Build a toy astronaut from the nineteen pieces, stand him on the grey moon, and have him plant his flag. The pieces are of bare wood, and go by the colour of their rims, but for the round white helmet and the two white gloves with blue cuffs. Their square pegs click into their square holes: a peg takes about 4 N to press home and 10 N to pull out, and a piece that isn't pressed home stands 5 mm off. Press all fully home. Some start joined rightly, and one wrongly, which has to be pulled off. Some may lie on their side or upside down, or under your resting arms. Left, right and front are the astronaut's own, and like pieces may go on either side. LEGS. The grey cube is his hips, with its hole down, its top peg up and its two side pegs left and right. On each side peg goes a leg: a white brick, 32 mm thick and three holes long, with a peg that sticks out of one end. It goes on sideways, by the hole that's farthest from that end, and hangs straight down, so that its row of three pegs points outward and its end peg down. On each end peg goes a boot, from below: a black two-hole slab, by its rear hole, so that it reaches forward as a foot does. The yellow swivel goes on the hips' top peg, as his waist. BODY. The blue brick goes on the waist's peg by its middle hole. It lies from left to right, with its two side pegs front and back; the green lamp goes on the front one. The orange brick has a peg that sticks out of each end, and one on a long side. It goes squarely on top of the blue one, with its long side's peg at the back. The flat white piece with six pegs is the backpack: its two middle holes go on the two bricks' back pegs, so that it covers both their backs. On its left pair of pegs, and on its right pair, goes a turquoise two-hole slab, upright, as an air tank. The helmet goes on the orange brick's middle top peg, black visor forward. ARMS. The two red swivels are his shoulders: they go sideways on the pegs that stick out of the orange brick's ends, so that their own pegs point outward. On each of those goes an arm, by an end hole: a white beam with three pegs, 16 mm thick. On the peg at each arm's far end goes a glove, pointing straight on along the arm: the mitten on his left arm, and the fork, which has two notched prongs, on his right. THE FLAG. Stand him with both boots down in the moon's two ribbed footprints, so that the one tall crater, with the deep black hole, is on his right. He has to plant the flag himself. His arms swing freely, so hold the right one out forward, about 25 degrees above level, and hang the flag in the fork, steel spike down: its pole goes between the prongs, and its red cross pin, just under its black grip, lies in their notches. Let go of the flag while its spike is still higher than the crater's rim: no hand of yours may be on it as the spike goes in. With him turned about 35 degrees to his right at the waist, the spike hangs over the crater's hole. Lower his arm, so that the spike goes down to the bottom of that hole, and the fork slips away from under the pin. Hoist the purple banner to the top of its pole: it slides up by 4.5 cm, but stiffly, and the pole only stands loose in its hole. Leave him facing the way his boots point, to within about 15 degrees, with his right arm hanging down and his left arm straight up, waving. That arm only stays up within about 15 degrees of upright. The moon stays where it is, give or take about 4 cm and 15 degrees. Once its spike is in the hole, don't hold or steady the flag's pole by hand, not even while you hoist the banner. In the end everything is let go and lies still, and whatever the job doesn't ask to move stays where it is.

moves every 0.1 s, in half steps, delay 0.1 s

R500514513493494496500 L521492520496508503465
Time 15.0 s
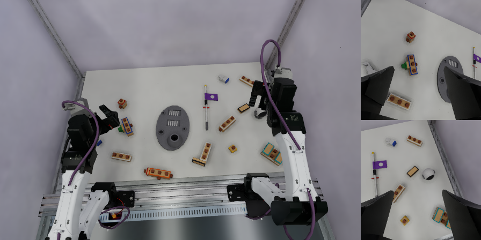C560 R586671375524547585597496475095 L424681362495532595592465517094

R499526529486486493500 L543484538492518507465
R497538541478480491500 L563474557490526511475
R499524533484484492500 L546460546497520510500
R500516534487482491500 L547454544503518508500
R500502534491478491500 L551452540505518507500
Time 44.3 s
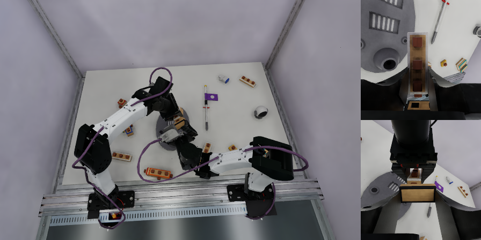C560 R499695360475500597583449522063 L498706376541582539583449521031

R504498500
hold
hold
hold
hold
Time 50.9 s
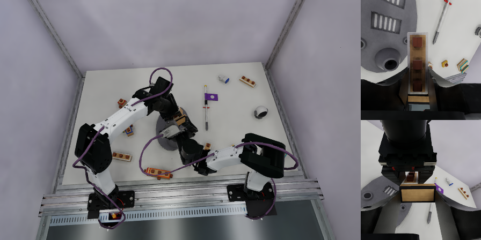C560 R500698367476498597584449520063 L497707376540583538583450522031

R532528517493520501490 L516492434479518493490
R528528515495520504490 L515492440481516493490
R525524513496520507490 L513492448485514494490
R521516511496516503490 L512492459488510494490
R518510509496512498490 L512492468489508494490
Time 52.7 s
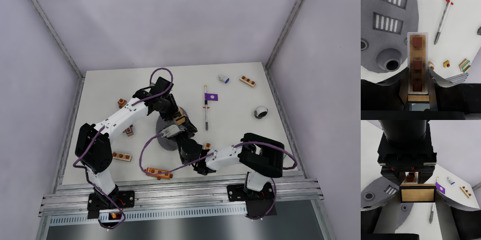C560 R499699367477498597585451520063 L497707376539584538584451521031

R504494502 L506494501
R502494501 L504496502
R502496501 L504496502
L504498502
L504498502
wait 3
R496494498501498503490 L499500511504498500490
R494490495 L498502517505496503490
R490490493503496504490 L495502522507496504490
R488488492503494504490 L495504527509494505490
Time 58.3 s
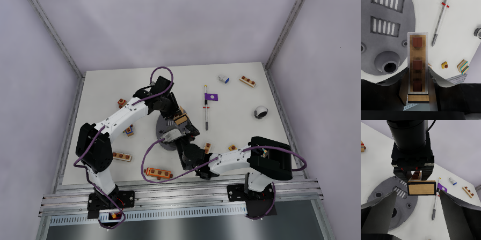C560 R499693360474496596587456522084 L498707378540582540584450519031

R538562497493506458500 L418506489515510510490
R553564507490508450500 L404502493520508513490
R571562519488510444500 L409504493524510515490
R586558529487512442500 L413514489524512519490
R600562534485514438500 L417522482525514522490
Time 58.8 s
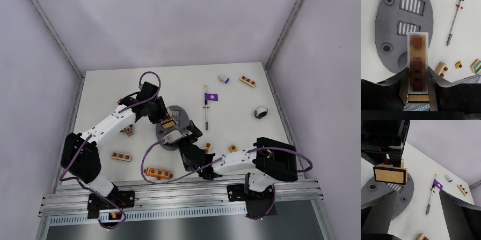C560 R503696360475501597582448522084 L482708374536581546588454512031

R604570529482512434500 L417528482527514525490
R599576522480510434500 L423528483526512525490
R604580516477508432500 L425528484527512525490
R609580511474510433500 L424530486528510528490
R607580506475508435500 L430530487526510527490
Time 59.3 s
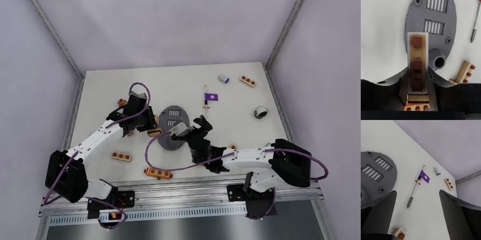C560 R516698366483512598572434521084 L467714368529578555594465501031

R613580500472510436500 L431534485526508529490
R617582495468508436500 L430536487525506531490
R610578492470508440500 L437536488522504527490
R616580490466510440500 L444538487521500529490
R619584487462510438500 L454536490522498527490
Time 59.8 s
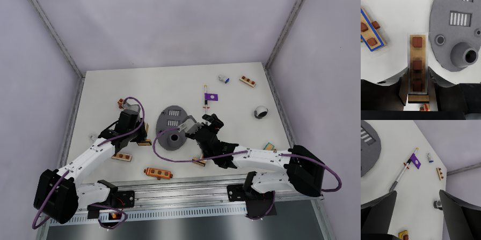C560 R529702368490524597560424525084 L455720362520574564598480493031

R611582485464508443500 L465532493519496524490
R617578479461508444500 L497536487517504520490
R616576472459508445500 L525538486516510517490
R608574470461508448500 L536534487513512514490
R612576466457508448500 L520542492507506513490
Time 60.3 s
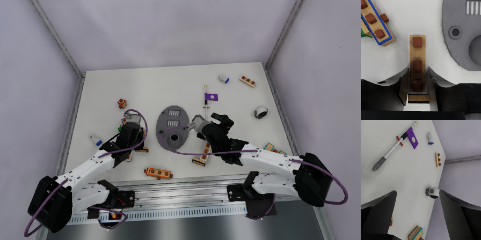C560 R545707368502540592547418534084 L452728356513568572599494489031

R615574460451508450500 L501546503503498508490
R603568461456508455500 L493546505498496508490
R607566459451508456500 L493544501496496507490
R606562456448506457500 L496532503
R590552461454506463500 L498524504
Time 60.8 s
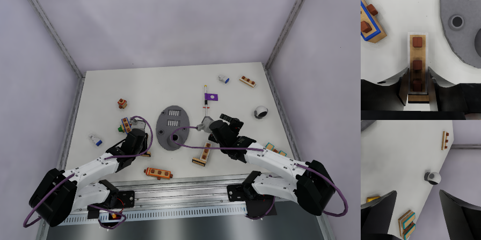C560 R560714366515555582537420547084 L453735355512568573599498486031

R592544457452506466500 L496526500
R586540455448504471500 L494528499495498504490
R597538451439508475500 L494526499495498504490
R605538449435512478500 L495522497495500506490
R597542442430508484500 L496518498495500504490
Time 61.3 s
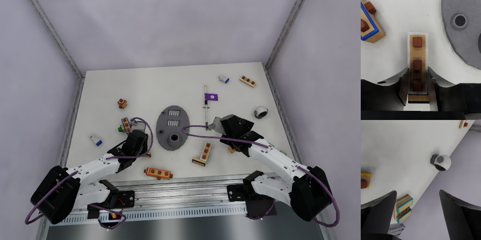C560 R575718362527570566535429561084 L453737355511567573599498487031

R590546434427506489500 L496516498495500504490
R585546431428504496500 L496516498495500504490
R578542432428504503500 L496518495495500506490
R568540434433504513500 L496516495495500504490
R562538433434504518500 L496510498
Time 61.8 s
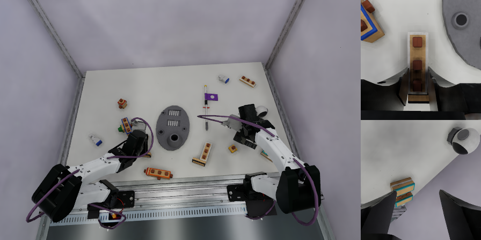C560 R591721358531586540544449574084 L453738355511568572599498487031

R554536431441502523500 L498504499
R547534427444502530500 L498502499
R541532425449502534500
R531530426454502537500
R517528432458498533500
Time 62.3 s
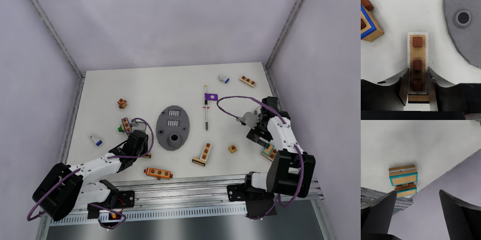C560 R604723353521596518558473576084 L453739355510568572599499487031

R507526438466498527500
R503524443469498525500
R503520443473500522500
R506518445475502518500
R503518447475502518500
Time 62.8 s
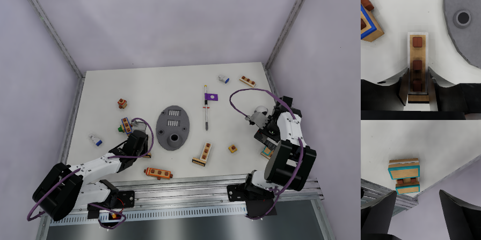C560 R609724350511599511564484575084 L453739355510568572599499487031

R502520449475502518500
R501520451475502518500
R496520451476500517500
R490518454478496516500
R485518454479494514500
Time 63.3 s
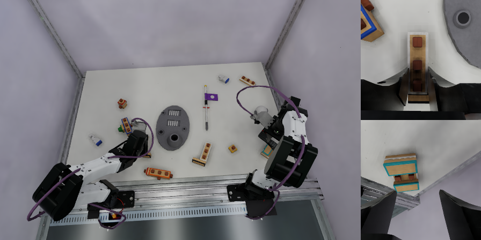C560 R612724349507599510568488572084 L453739355510568572599499487031

R484518456478494511500
R484516456478496511500
R484516456478496511500
R485516459479496510500
R488514467484498510500
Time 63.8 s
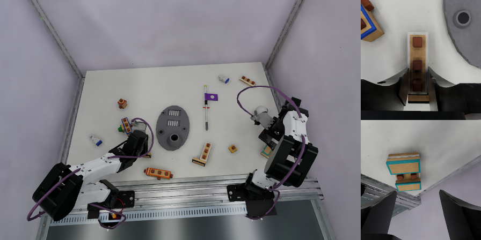C560 R612725347505600507567491573084 L453739355510568572599499487031

R488510476488498505500
R491508482494500503500
R494506490
R495506493
R497504496
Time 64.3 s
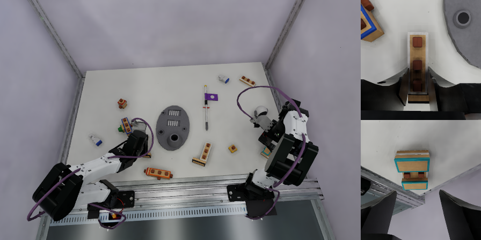C560 R610726344502600502567497574084 L453739355510568572599499487031

hold
hold
hold
L490510493495498504521
L485516485492496507521
L483500468492496507520
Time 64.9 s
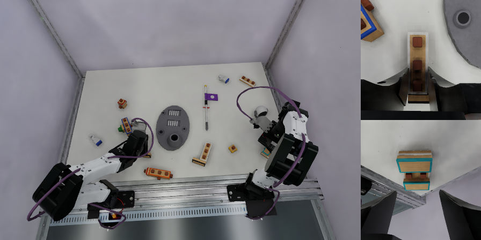C560 R610726343501600501567499574084 L453739355510568572599499487040

L483480455493496505500
L485462443494500503500
L489452438
L494456443492504503500
L495460448490506506500
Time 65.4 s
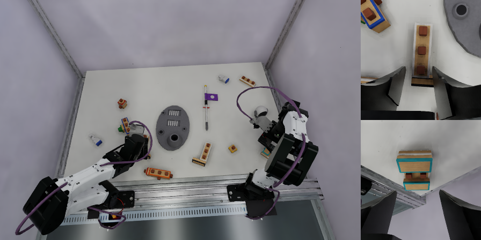C560 R610726343501600501567499574084 L451734349510568573599501486050

L505454464488514510500
L511448474487520511500
L517452480486526513500
L522458475485534517500
L527472469481542519500
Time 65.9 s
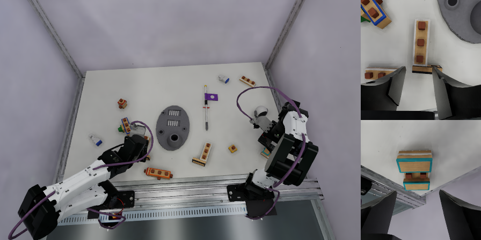C560 R610726343501600501567499574084 L452727344511571570597507478050

L529478466478548520500
L532480465478552520500
L533478463479554519500
L534480464479554519500
L533480463480554517500
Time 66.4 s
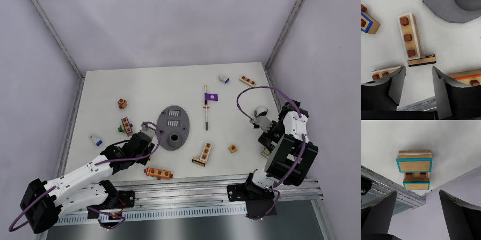C560 R610726343502600501567498574084 L456725340517579559587516453050

L533482463480552517500
L531482462479552514500
L531480462479552514500
L530482464480552512500
L531482462480554512500
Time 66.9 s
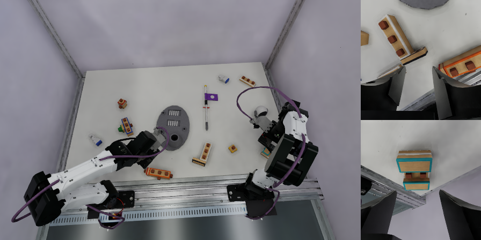C560 R610726343502600501567498574084 L460725336521586546568521430050

L530482459479554510500
L531480457479554510500
L531480457478556509500
L532480456478556509500
L532482456478556509500
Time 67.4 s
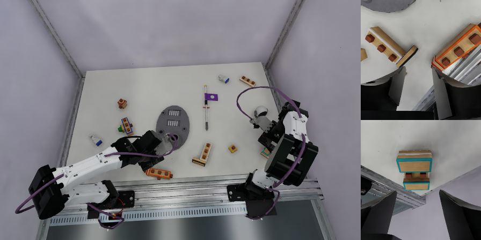C560 R610726343502600501567498574084 L464724332524592532543520412050

L531482453477558506500
L532482451477558506500
L534484452476558503500
L536486451476558503500
L535492455478552500500
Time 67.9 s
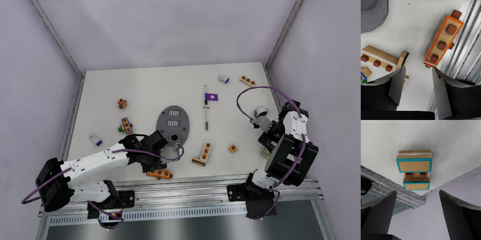C560 R610726343502600501567498574084 L468724328525595518515514402050

L533494458479546498500
L528494463481536497500
L522494466483528498500
L518494469484522496500
L515494472484518496500
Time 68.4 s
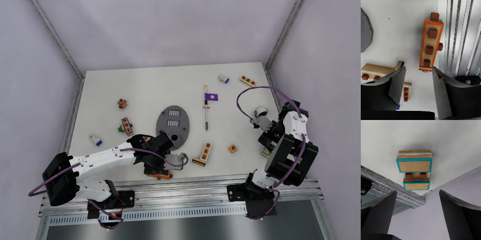C560 R610726343502600501567498574084 L472727324524597505490507401050

L513498471484514496500
L511502470483514498500
L510500472485510499500
L509498473486508497500
L510494476486506497500
